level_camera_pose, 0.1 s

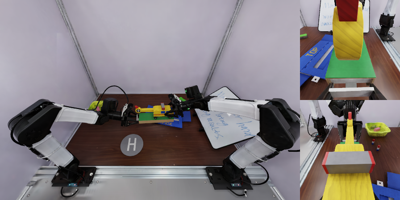R 94 440 437, -94 34 -4, -4 2 100, 44. L -87 496 428, 97 26 1, 2 -2 -100, 50. Camera 651, 0 63 78, 100 1 0
R523610359406534496496502600044 L478624357597526501502498400050

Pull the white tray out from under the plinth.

R523610359406534495496502600000 L477623358597526502503499400007
